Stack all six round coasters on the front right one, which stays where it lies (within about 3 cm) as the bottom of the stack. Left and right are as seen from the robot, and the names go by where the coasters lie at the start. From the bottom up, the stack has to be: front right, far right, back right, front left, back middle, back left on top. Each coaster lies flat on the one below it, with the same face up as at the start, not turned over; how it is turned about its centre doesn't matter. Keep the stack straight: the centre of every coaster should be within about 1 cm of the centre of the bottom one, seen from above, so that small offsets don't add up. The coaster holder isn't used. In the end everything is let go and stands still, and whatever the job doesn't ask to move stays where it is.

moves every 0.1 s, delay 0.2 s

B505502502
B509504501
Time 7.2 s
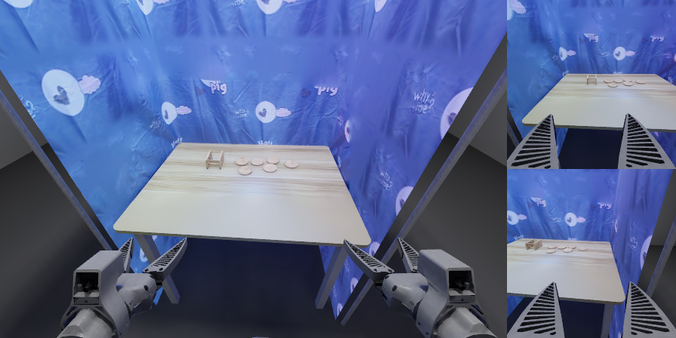C535 R573610329501536593600496500118e550561167 L441610328501535594600501499119e440558165 E500536

B514506501
B517507501
B519509500
B520509500
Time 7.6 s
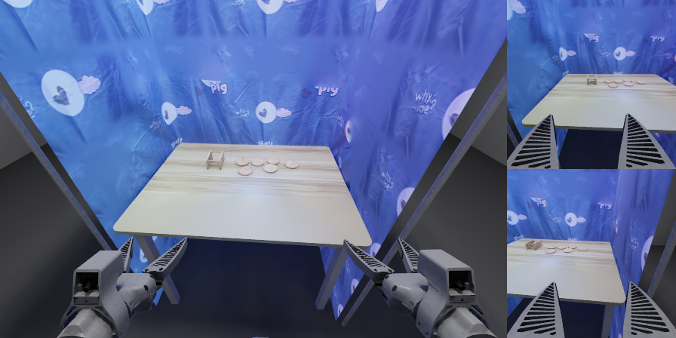C535 R572610330501536593600496500118e550561168 L441610329501535594600502499119e440558166 E500536

B520510500
B520510500
B520510500
B520510500
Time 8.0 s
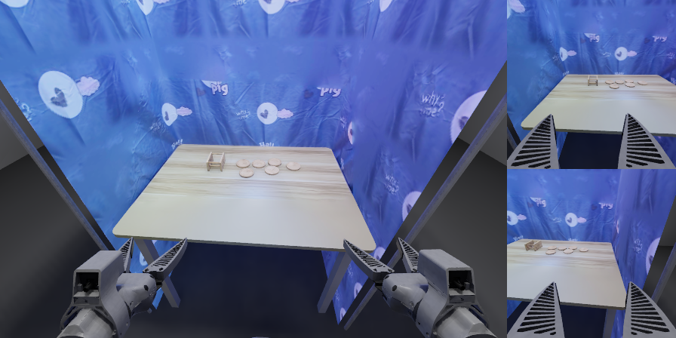C536 R572612328500536593600496501118e550562166 L440611326500535594600501499119e440559163 E500536

B520510500
B520510500
B520510500
B520510500
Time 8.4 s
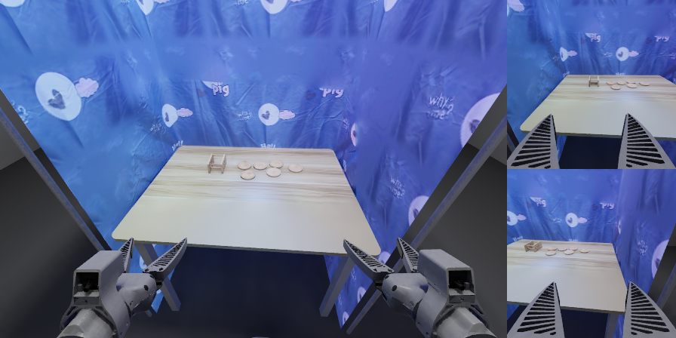C536 R572614327500536593600496501118e550564165 L440613325500535594600501499119e440561162 E500536

B520510500
B520510500
B520510500
B520510500
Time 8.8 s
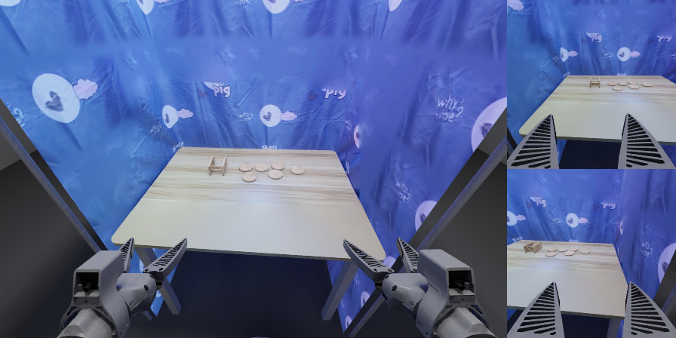C536 R574607330501536593600496500118e551557169 L442606330501535594600501498119e441554167 E500536

B520509500
B520509500
B520509500
B520510500
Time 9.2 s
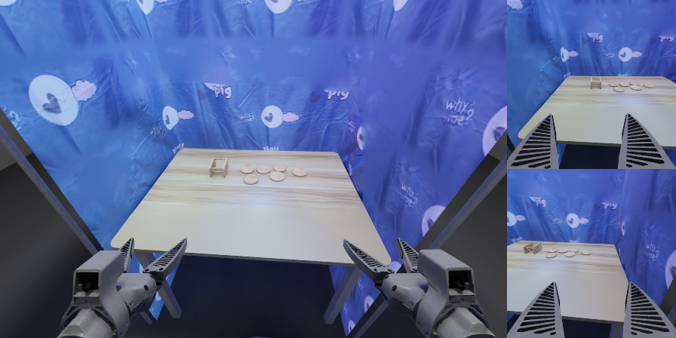C535 R572610327502536593600496499118e547561166 L440610328502535594600501497119e437558165 E500536

B520510500
B520510500
B520510500
B520510500
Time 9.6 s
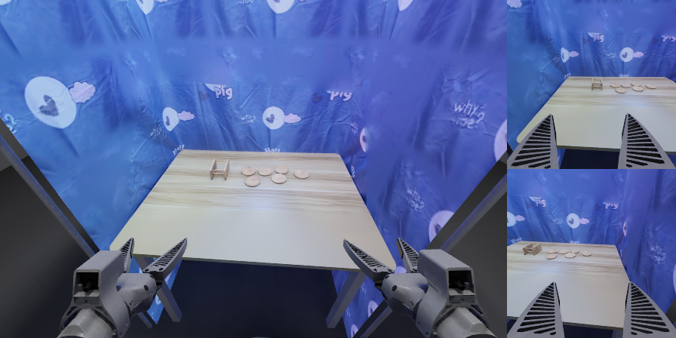C536 R577606330501536593600496501118e555557169 L446606329500535594600501499119e445554166 E500536

B520510500
B520510500
B520510500
B520510500
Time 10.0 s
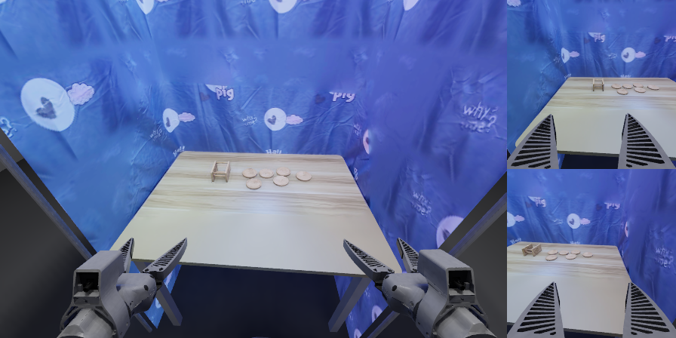C535 R569611331501536593600496500118e546561170 L438611331501535594600501499119e437558168 E500536

B520510500
B520510500
B520510500
B520510500
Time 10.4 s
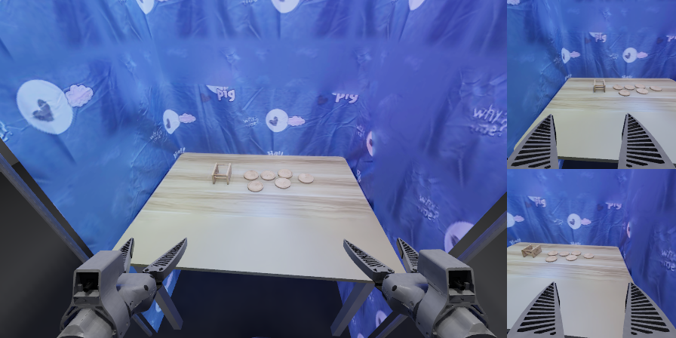C536 R572614332501536593600496501118e550564171 L440614330500535594600501499119e440561168 E500536

B520510500
B520510500
B520510500
B520510500
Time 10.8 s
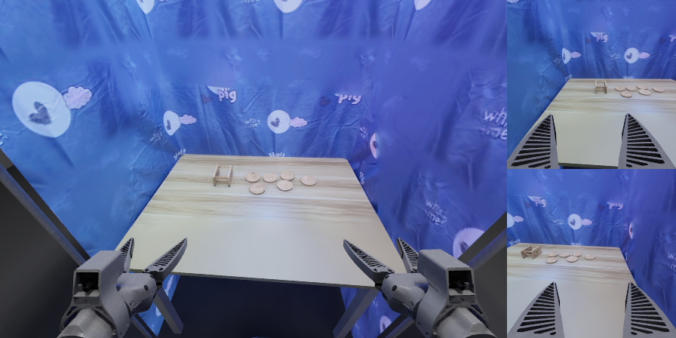C536 R572610329501536593600496500118e549561168 L440610328501535594600501499119e439558165 E500536

B520510500
B520510500
B520510500
B520510500
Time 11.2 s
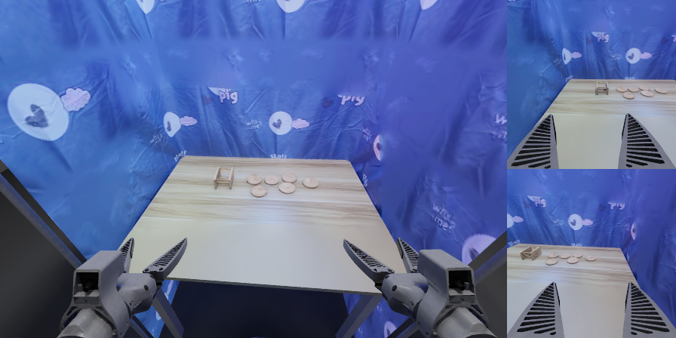C536 R572613330502536593600496499118e547563169 L441613331502535594600501497119e438561168 E500536

B520510500
B520510500
B520509500
B520509500
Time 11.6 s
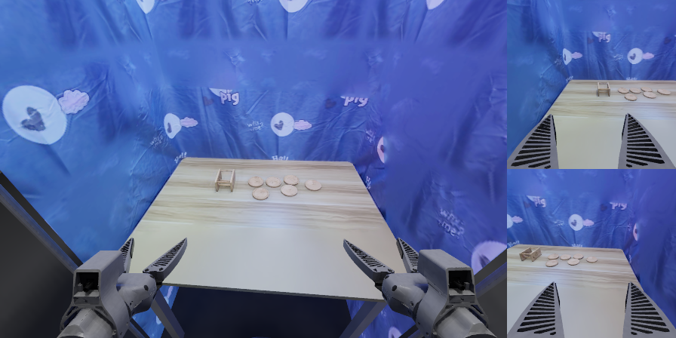C536 R571606333500536593600496501118e550556171 L439606330500535594600501500119e440554168 E500536

B520509500
B520510500
B520510500
B520510500
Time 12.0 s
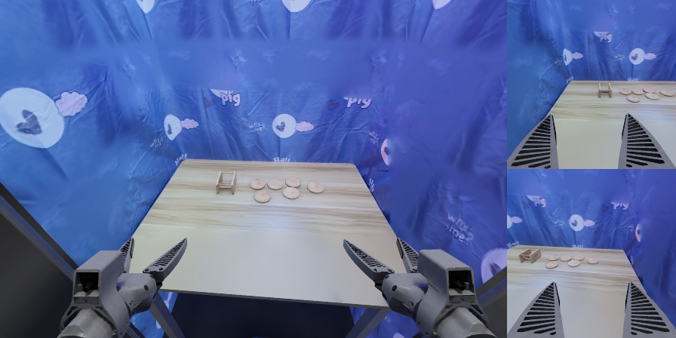C536 R573611329500536593600496501118e552561167 L442611327500535594600501500119e443559164 E500536

B520510500
B520510500
B520510500
B520510500
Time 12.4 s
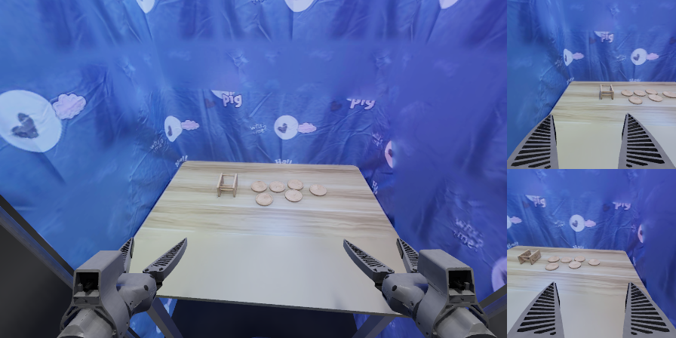C535 R572611331501536593600496500118e549561170 L440611330501535594600501499119e440558167 E500536

B520510500
B520510500
B520510500
B520510500
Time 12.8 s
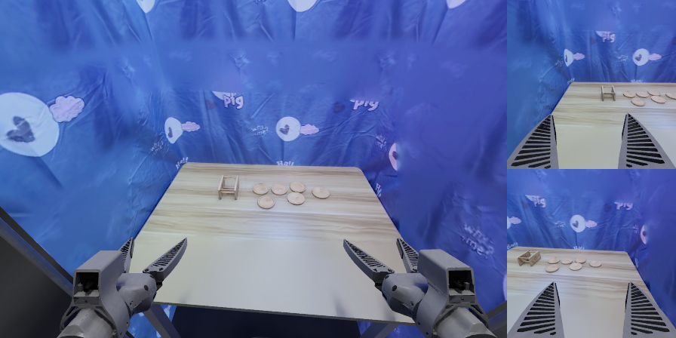C534 R575608331501536593600496501118e552558169 L443608330500535594600501499119e442555167 E500536

B520510500
B520510500
B520510500
B519510500
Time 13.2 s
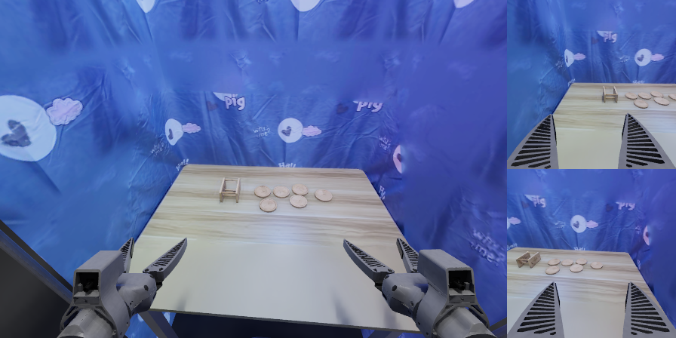C536 R575611330500536593600496501118e553561168 L443611328500535594600501499119e443559165 E500536

B519510500
B520510500
B520510500
B520510500
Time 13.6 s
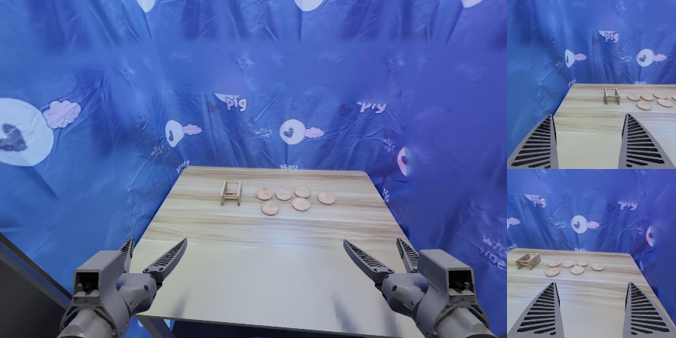C535 R569610328501536593600496500118e547560166 L437609327501535594600501499119e437557164 E500536

B520510500
B520510500
B520510500
B520509500
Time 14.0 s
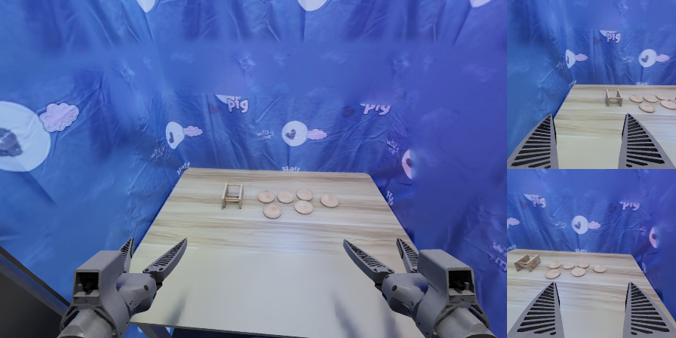C535 R572610328500536593600496501118e551560167 L440609326500535594600501500119e441557163 E500536

B520509500
B520509500
B520510500
B520510500
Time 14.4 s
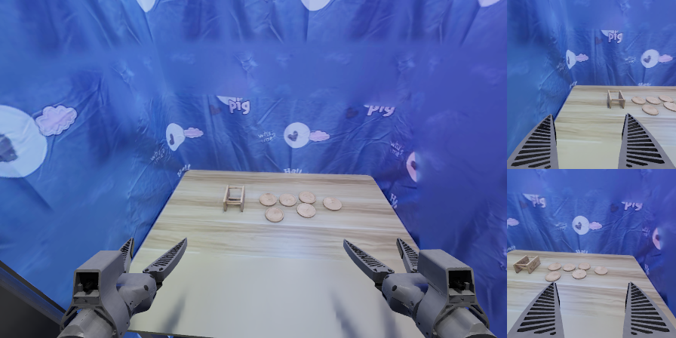C535 R575610331502536593600496500118e551561170 L443610331501535594600501498119e441558169 E500536

B520510500
B520510500
B520510500
B520510500
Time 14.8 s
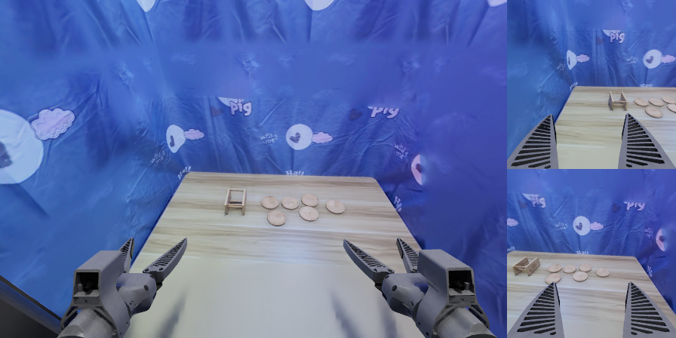C536 R573613329501536593600496500118e550563168 L441613329501535594600501498119e440561166 E500536

B520510500
B520510500
B520510500
B520510500
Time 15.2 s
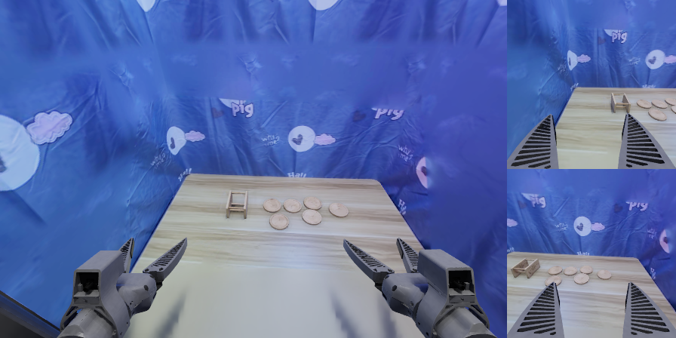C535 R574610331501536593600496501118e552561170 L442610330500535594600501499119e442558167 E500536

B520510500
B520510500
B520510500
B520510500
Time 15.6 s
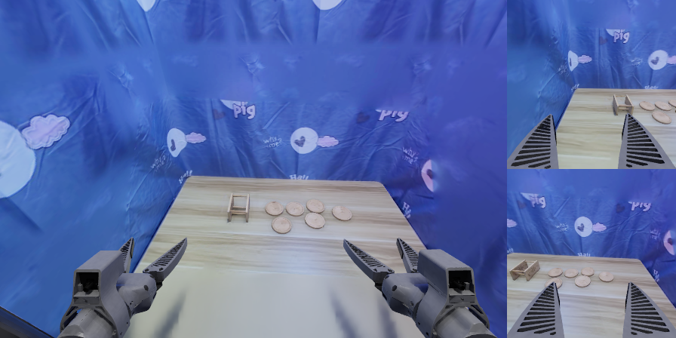C536 R573611328501536593600496501118e551561167 L441610327500535594600501499119e441558164 E500536

B520510500
B520510500
B520510500
B520510500
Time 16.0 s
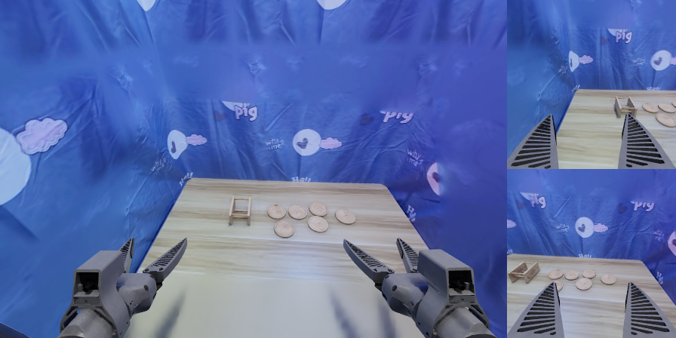C536 R573611331501536593600496500118e550561170 L441610331501535594600501499119e441558168 E500536

B520510500
B520510500
B520510500
B520510500
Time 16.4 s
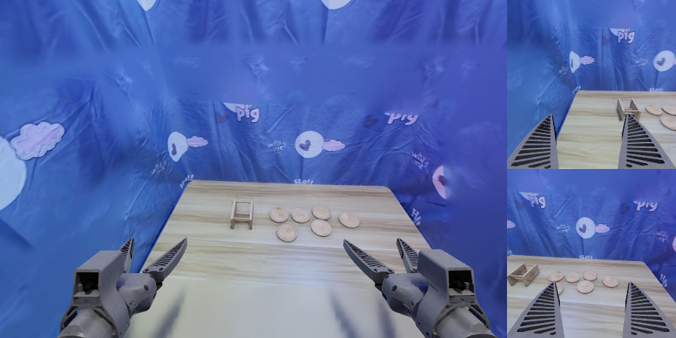C536 R575613329501536593600496500118e553563168 L444613328501535594600501499119e443561165 E500536

B520510500
B520510501
B520509500
B520509500
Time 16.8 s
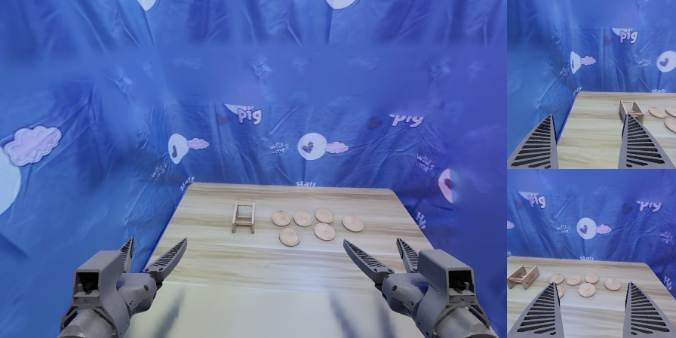C536 R571610327501536593600496500118e548561165 L440610326501535594600501498119e438558163 E500536

B520509500
B520510500
B520510500
B515508500
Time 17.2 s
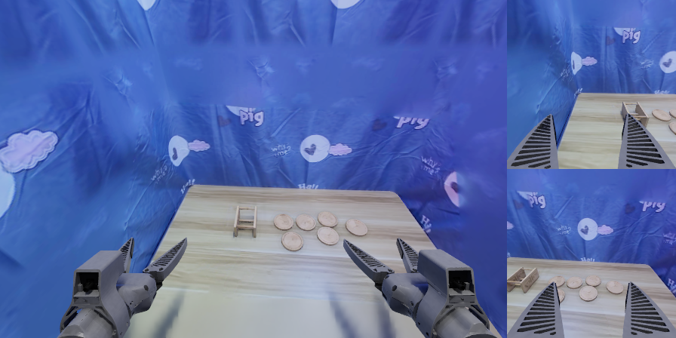C536 R570616328501536593600496501118e548566166 L438616326500535594600501499119e438564163 E500536

B511506500
B506504500
hold
hold
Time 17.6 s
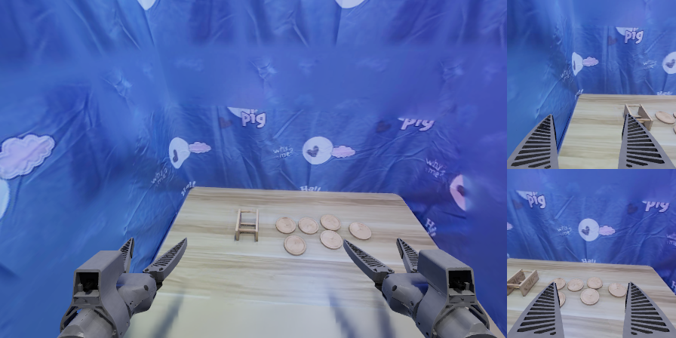C536 R575612328501536593600496500118e553562167 L443612327501535594600501499119e443559164 E500536

hold
hold
R503504505497494496478
R506509510493488492478
R505509515492485490490
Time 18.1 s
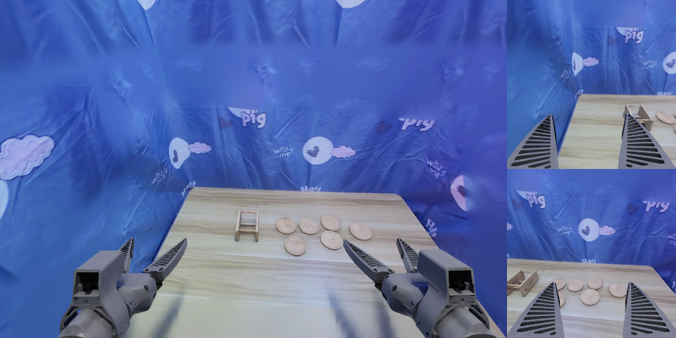C536 R576613328499538593600494503107e557566169 L443612327501535594600501499119e443559164 E500536

R504508517492484490500
R504508517492484490500
R504507517493485490500
R505509516493485490500
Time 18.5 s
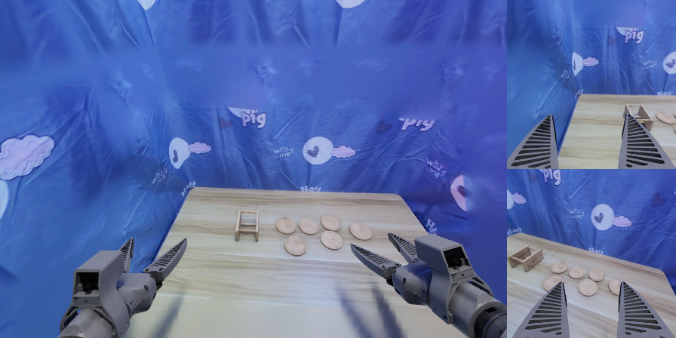C536 R579618333487551585595482526095e574581179 L443612327501535594600501499119e443559164 E500536

R505510515492484490500
R506510515491484490500e565502547
R507509516492484489500
R508509516492484489500
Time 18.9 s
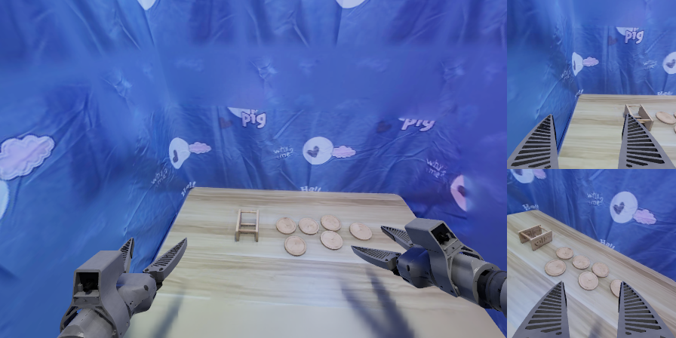C536 R581623339477563574584474548095e597587196 L443612327501535594600501499119e443559164 E500536

R508510515492485489500
R509509515492485489500
R508510514492484489500
R507510515492484489500
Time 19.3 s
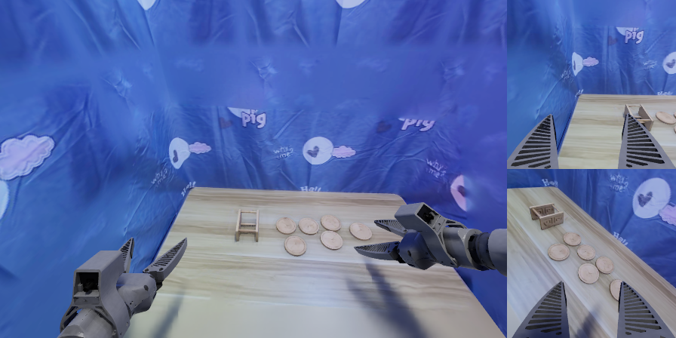C536 R584628344473575561568470567095e617581214 L443612327501535594600501499119e443559164 E500536

R508510515492484489500
R508509516492484489500
R508509516492484489500
R509507516492484489500
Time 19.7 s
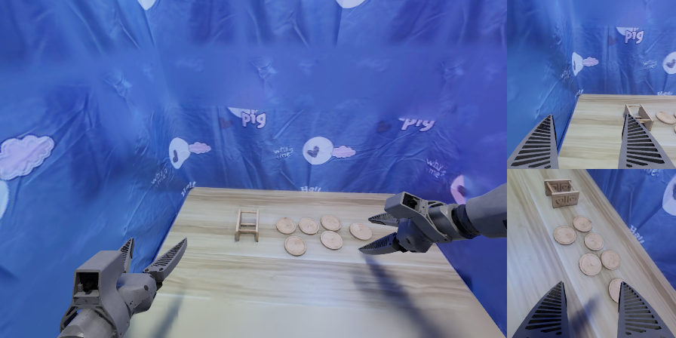C536 R587634349473585544547472584095e629569232 L443612327501535594600501499119e443559164 E500536

R510505517492484489500
R511503519493485489500e505474549
R515495527496485489500e493512546
R510493532495483489500e484533550
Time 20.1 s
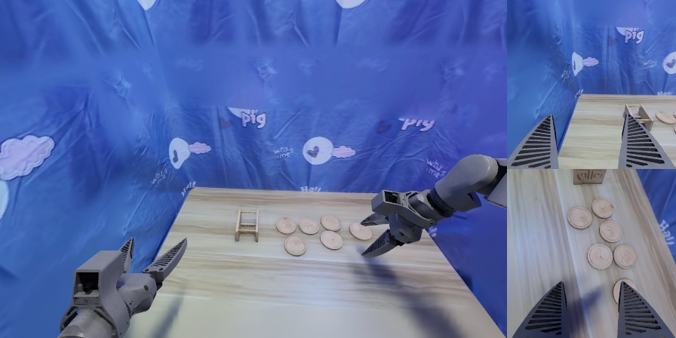C536 R590642350478594525525481595095e634558249 L443612327501535594600501499119e443559164 E500536

R505494536494480489500e479532558
R502494538493478488500e481510565
R503494538493478487500e485485567
R509492539493478486500e486468566
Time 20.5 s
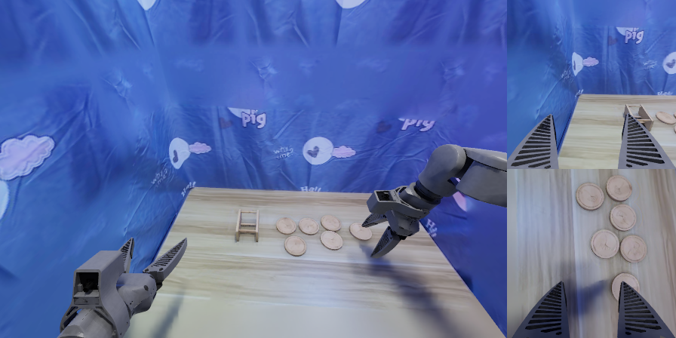C536 R594647354485598512506489599095e631561262 L443612327501535594600501499119e443559164 E500536

R514491539493478485500e484458567
R517491541497483488500e486464554
R520491541500489491500e487471541
R517491542503495496500e489482528
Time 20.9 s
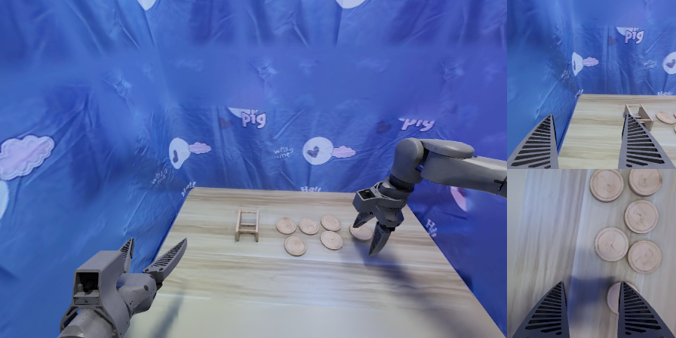C536 R595653358495600498486501599095e626558278 L443612327501535594600501499119e443559164 E500536

R508496531503498500500
R504506517
R503510510
R502509507
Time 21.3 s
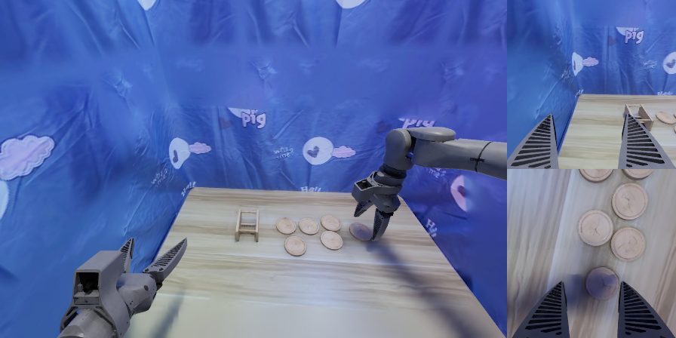C536 R601652371499600501482499598095e623553288 L443612327501535594600501499119e443559164 E500536

R501507502e498492506
R500506501e499490506
R500497511
R500500508
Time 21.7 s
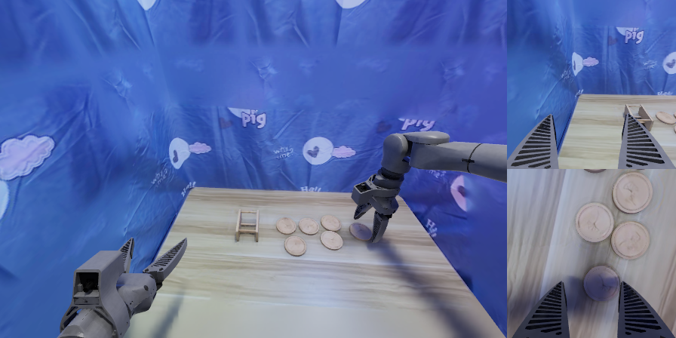C536 R603655372499600500481500598095e621552290 L443612327501535594600501499119e443559164 E500536

R500504504
R500505503
R500506502e497494505
R500505500e499492505
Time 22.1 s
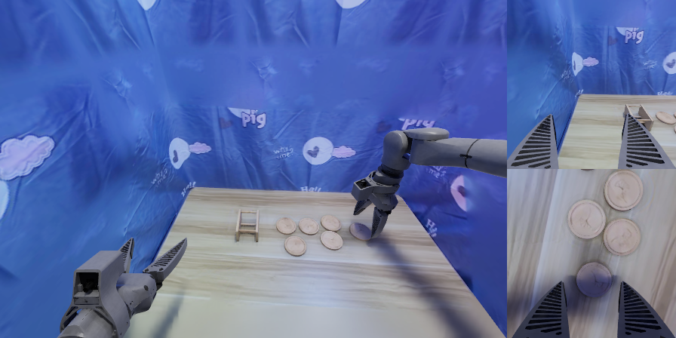C536 R603655376499600501481499598095e620551292 L443612327501535594600501499119e443559164 E500536

R499496506
R497497504
R498500500
R498501499
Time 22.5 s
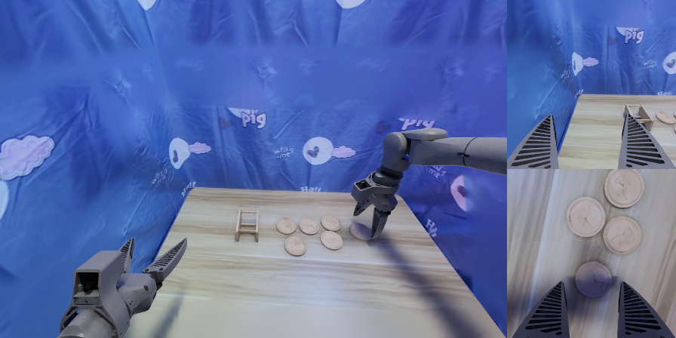C536 R604656376499600501481499598095e619550293 L443612327501535594600501499119e443559164 E500536

hold
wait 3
R501511501
R501523503
R501523499
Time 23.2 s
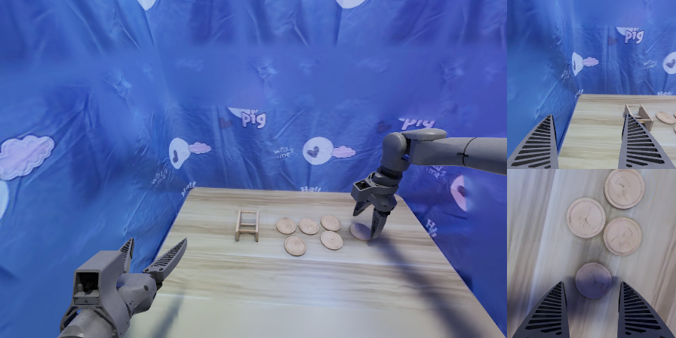C536 R604657376499600501481498598095e619550293 L443612327501535594600501499119e443559164 E500536

R500516497
R500509498
R500506498
R500504498e500494502
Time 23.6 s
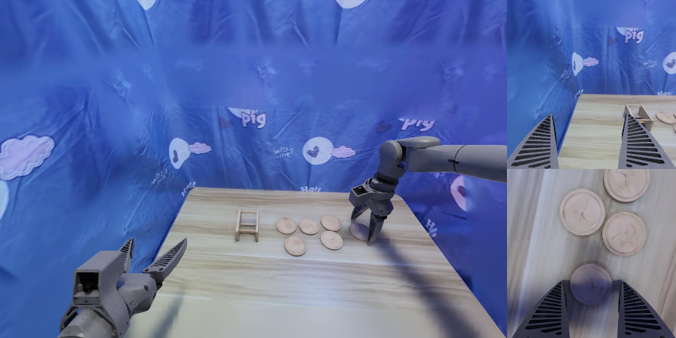C536 R604664377499600501481499598095e617552295 L443612327501535594600501499119e443559164 E500536

R500503498e500493502
R500495505501500500472
R500497503501500500472
R501500500500500500486
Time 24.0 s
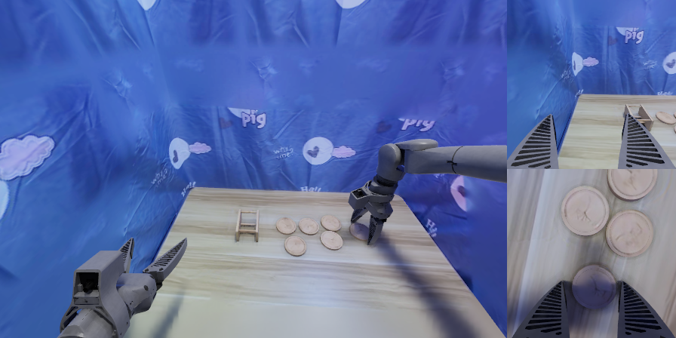C536 R604665376499600501481499598081e617552295 L443612327501535594600501499119e443559164 E500536

R501500500500500499494
R501500500500500499494
R501500500500500500494
R501500500500500500504
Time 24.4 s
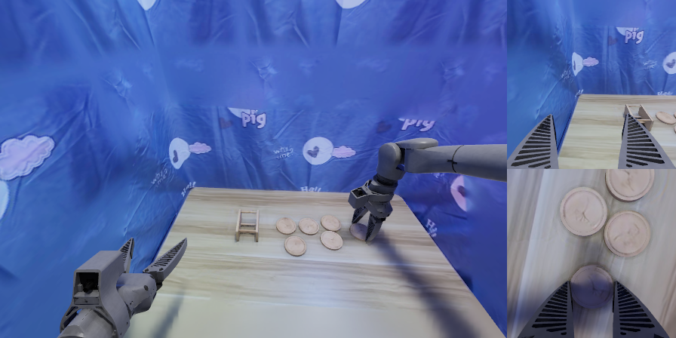C536 R603665376499600501481499598074e617551295 L443612327501535594600501499119e443559164 E500536

hold
R500492499
R500484500
R489480497
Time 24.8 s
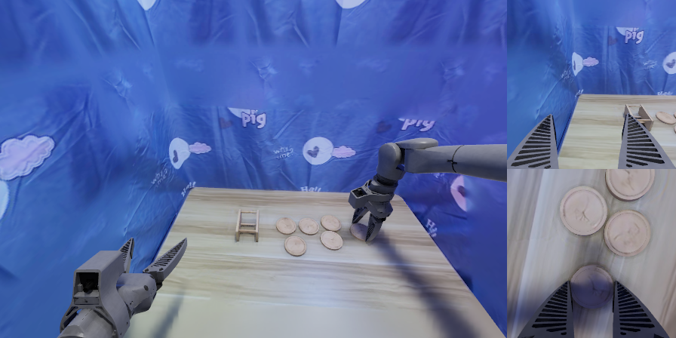C536 R603664376499600501480499598074e617551295 L443612327501535594600501499119e443559164 E500536

R476480493
R470481491
R483488495
R481495494
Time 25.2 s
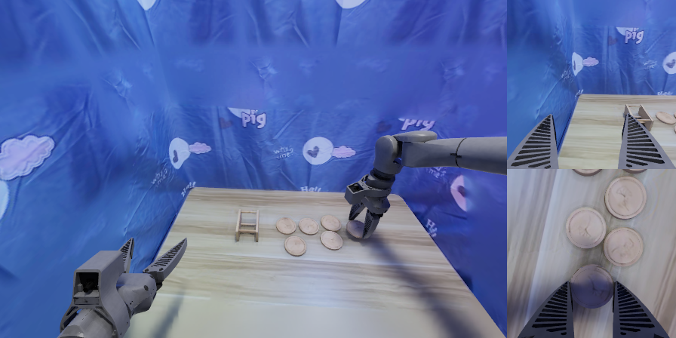C536 R595657374499600501480499598074e619547294 L443612327501535594600501499119e443559164 E500536

R473500490e498491504
R467501489e497491506
R475496498
R480501497
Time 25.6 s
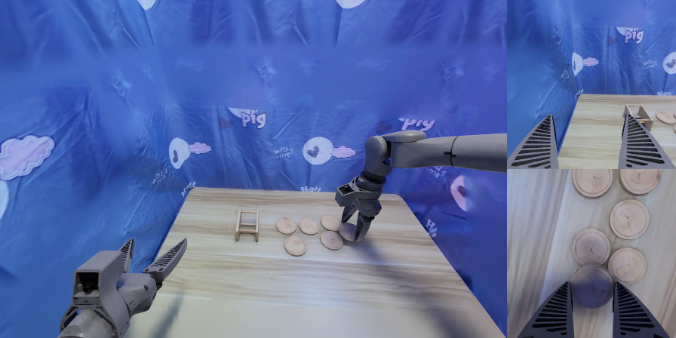C536 R586656370499600500481500598074e619545295 L443612327501535594600501499119e443559164 E500536

R482505495
R483507494
R486507495
R488505496
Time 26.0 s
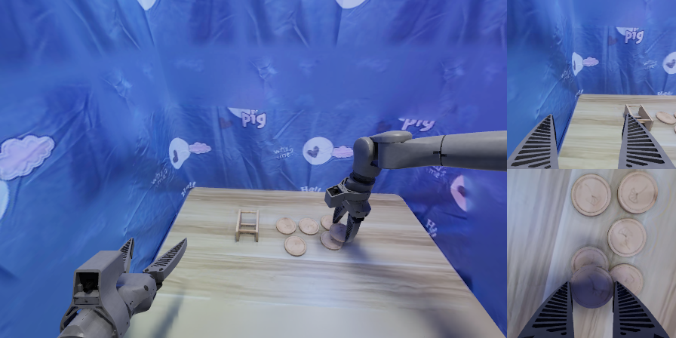C536 R579657369499600501480499598074e618545297 L443612327501535594600501499119e443559164 E500536

R490504497e496496505
R491503497e497495504
R493500501
R494500500
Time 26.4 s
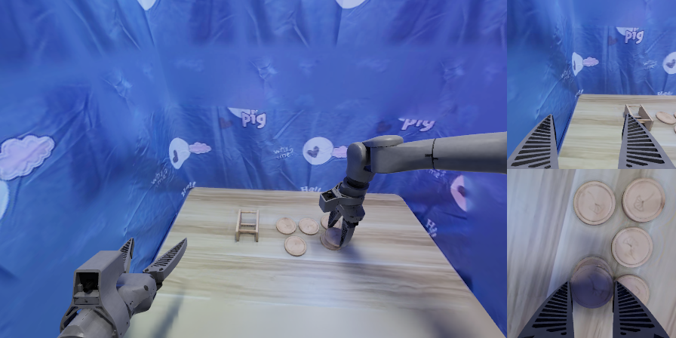C536 R575660367499600500480499598074e616545298 L443612327501535594600501499119e443559164 E500536

R495502498
R494502498
R495502498
R497502498
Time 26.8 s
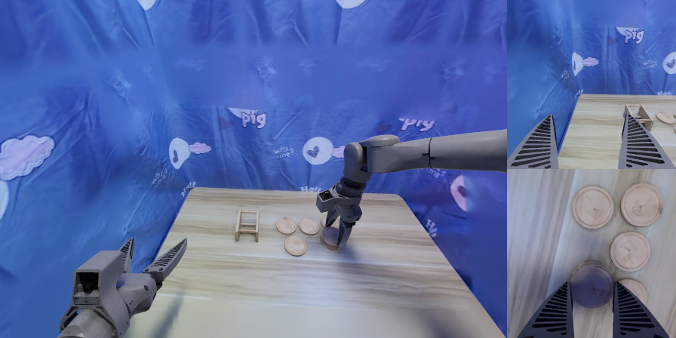C536 R573660367499600501480499598074e616544299 L443612327501535594600501499119e443559164 E500536

R499501499
hold
hold
hold
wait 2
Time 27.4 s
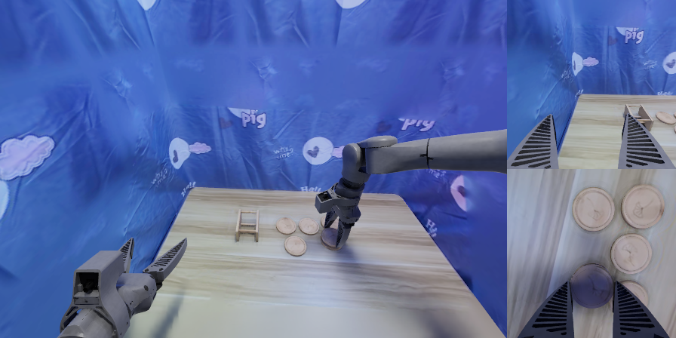C536 R573660367499600501480499598074e615545299 L443612327501535594600501499119e443559164 E500536

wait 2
R500504500
R500508499
R500507499
R500504499
